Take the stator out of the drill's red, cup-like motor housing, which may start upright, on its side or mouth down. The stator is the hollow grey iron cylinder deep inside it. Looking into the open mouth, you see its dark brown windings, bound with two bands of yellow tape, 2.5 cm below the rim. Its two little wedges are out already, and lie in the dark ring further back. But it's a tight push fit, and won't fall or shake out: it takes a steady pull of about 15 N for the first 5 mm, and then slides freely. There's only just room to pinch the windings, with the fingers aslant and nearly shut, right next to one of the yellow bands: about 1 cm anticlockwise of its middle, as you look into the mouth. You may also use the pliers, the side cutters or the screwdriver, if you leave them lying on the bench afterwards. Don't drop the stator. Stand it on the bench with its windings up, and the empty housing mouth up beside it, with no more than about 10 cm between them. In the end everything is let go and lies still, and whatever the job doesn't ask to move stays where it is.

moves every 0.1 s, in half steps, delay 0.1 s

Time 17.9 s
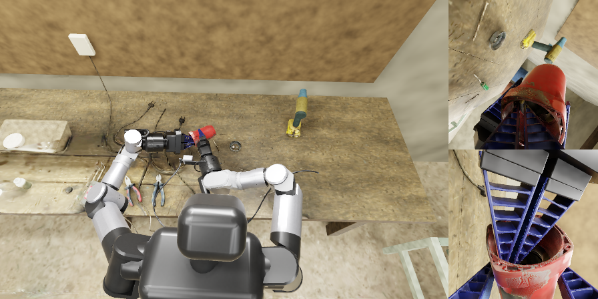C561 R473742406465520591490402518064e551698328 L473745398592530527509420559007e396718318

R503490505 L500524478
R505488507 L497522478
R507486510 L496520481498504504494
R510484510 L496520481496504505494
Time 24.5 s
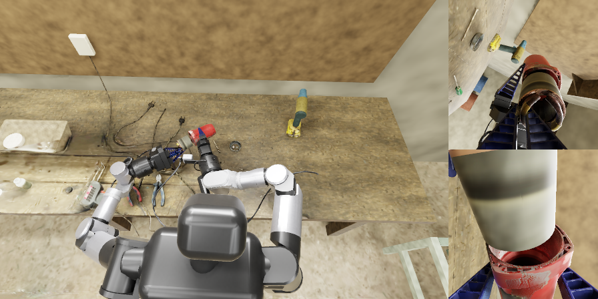C561 R474740407464519591494402518064e555699327 L455747387586504550476415548011e383731291

R511530478475486530490 L487502475482506534490
R511538468464480542490 L500512476473508548490
R521544463459478546490 L509508474472512554490
R517542461458476549490 L513510474470512555490
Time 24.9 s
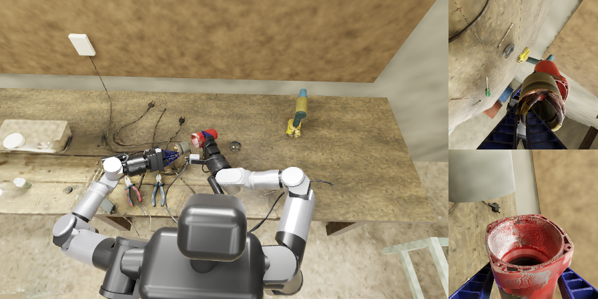C561 R477745402446525580517410540064e568701323 L452751382582540542505424565011e375714293

R520544462457478550490 L513512476471512557490
R521542463457480550490 L513510476471512557490
R524538464457486547490 L516512481476512556490
R521532461456492545490 L522516487482514554490
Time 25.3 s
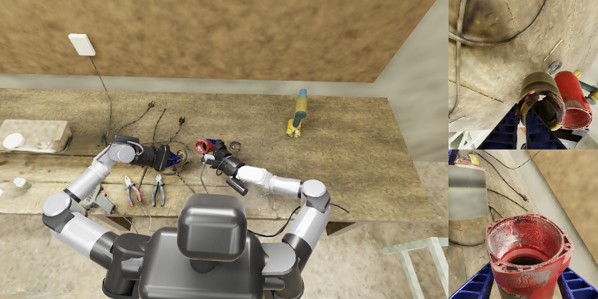C561 R480752394426524563537437568064e582709314 L453756376558579522537450578011e378697307

R515526458455498541490 L528520488485516555490
R512522458454502539490 L528524491486514554490
R510520454454500539490 L530524491488514552490
R508520453456500538490 L526526492488514552490
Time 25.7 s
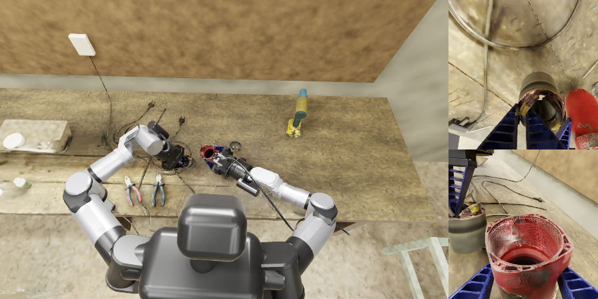C561 R483756386419520555550474583064e587718305 L457763373523597507560480578011e394694322

R509532464465502530490 L524528496490512541490
R505542472474500523490 L516530499493506529490
R499546481485500513490 L507530500496502515490
R499544491492500506490 L504526502
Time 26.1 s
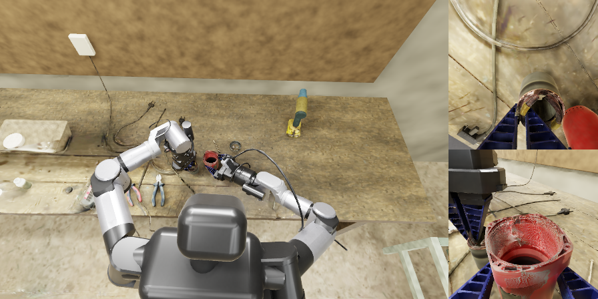C561 R485763381417517553553498584064e588724300 L461769371500600500567500574011e409695331

R495528493 L500518503
R497516495 L502510499
R495506493 L504502502
R495504493 L504500502
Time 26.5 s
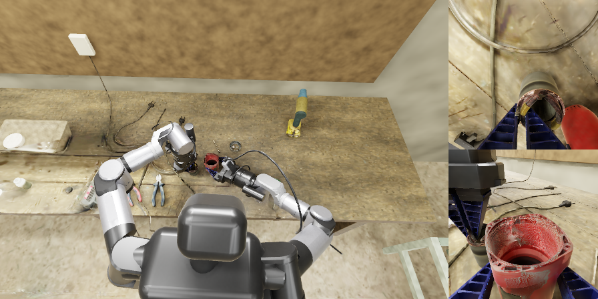C561 R485767381417517553553500584064e587727298 L460772371500600500567500575011e410696331

R495502493
R494500495
R493500493
R493500493
R495502493
R497502495
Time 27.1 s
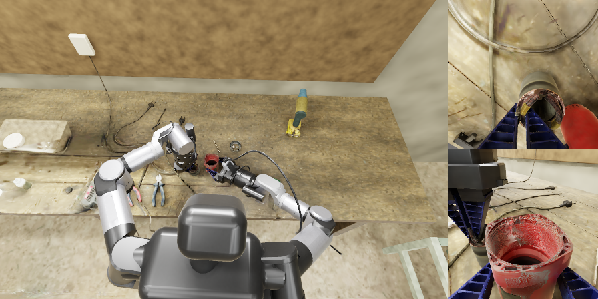C561 R485767381417517552553500585064e587728298 L460772372500600500567500574011e410696331

hold
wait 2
L500502500
L500508500
L500508500
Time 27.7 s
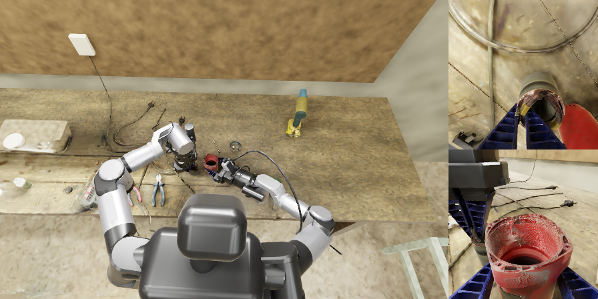C561 R484767380416517552553500585064e587728298 L461773372500600500567499574011e410696331

L502510499
L499510498
L499510498
L497510500
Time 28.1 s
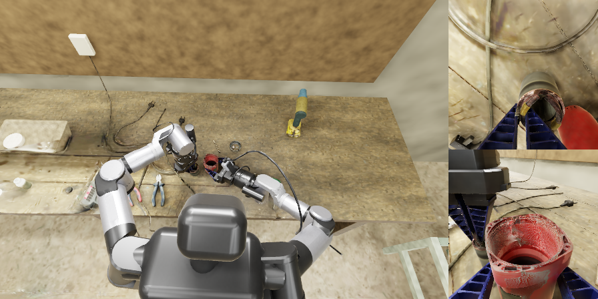C561 R484767380416517552553500585064e586728298 L461774372501600500567499574011e411697331

L497512500
L496512498
L500500500
hold
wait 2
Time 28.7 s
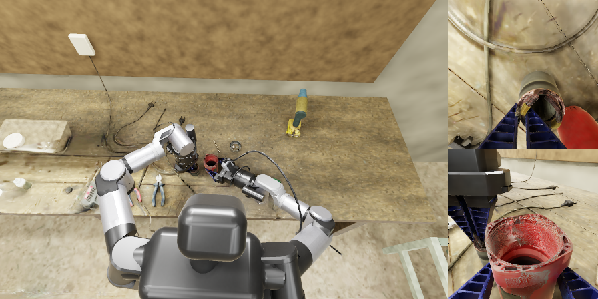C561 R484767380416517552553500585064e586728298 L461774372501600500567499574011e411698331

R500500500500500500528 L500502500500500500514
R500500500500500500528 L500502500500500500513
R500500500500500500524 L499502498500500500510
R501500502502500499505
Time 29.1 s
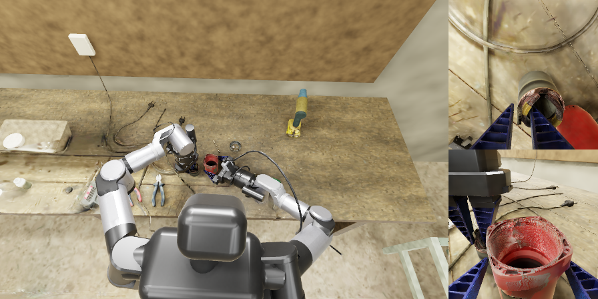C561 R484767380416517552553500585091e586728298 L461774372501600500567499574022e411698331

hold
hold
hold
R509498496 L500490500
R516498491 L500480500
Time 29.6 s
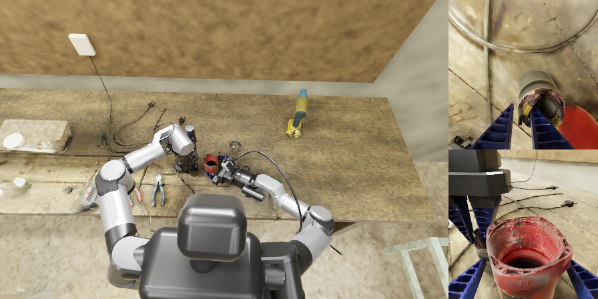C561 R485767380416517552553500585091e588727297 L461774372501600500567499574022e411697331

R533492482 L501458502
R544486472 L501444502
R555474467 L502426503
R557464463 L503416500
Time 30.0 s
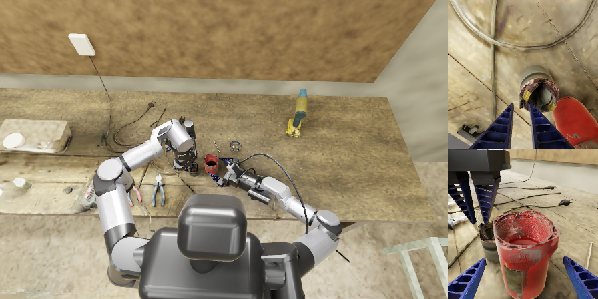C561 R493764375416517552553499585091e593724292 L461764372500600500567500574022e411693331

R545466471 L504430502
R530476477 L504452502e500460500
R514488488 L500478500e499472498
R505496497 L496492505
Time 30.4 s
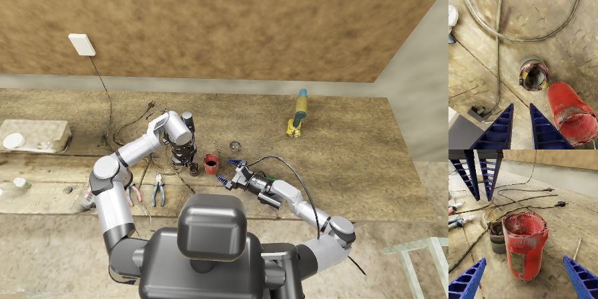C561 R500759371416517552553499585091e599720287 L461753372501600500567499574022e411687331

hold
hold
hold
hold
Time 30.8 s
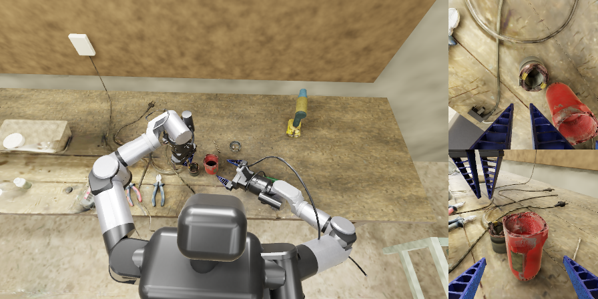C561 R500759371416517552553499585091e600719286 L461753372501600500567499574022e411686331

hold
hold
hold
hold
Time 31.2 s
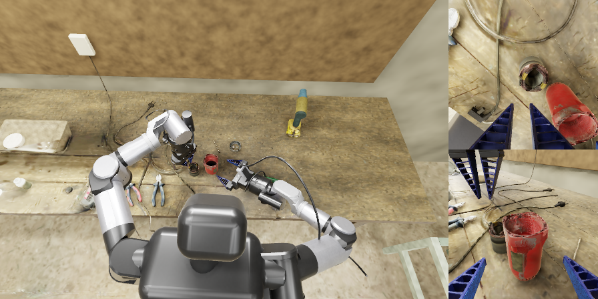C561 R500759371416517552553500585091e600719286 L461753372501600500567499574022e411686331

hold
hold
hold
hold
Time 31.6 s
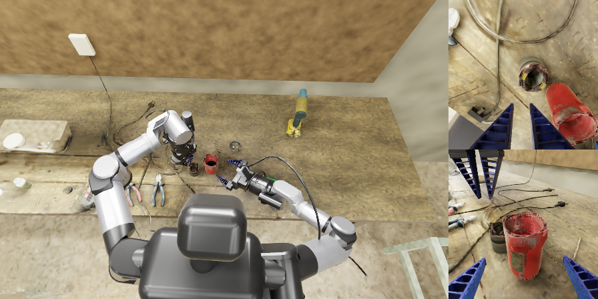C561 R500759371416517552553500585091e600719286 L461753372501600500567499574022e411686331

done
